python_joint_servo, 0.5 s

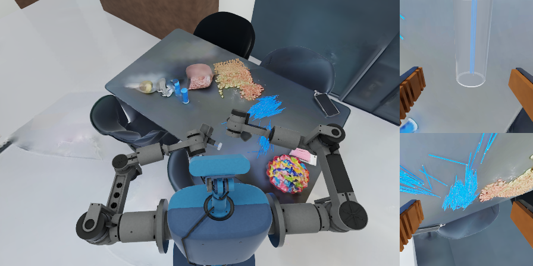R joints 24 92 -68 53 97 -58, 496 -179 161, 61 -33 -72, 72 62 33, 66. L joints -16 97 -69 -70 71 41, 457 7 73, 37 -24 -90, -78 45 -44, 63. Camera -113 48 1114, 51 0 -86, -4 -100 -2
right.servo_j([0.423, 1.608, -1.181, 0.925, 1.700, -1.007])
right.gripper.move(0.066)
left.servo_j([-0.283, 1.687, -1.205, -1.226, 1.242, 0.723])
left.gripper.move(0.063)

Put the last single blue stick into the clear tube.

right.gripper.move(0.068)
left.servo_j([-0.462, 1.651, -1.266, -1.396, 1.288, 0.710])
left.gripper.move(0.068)
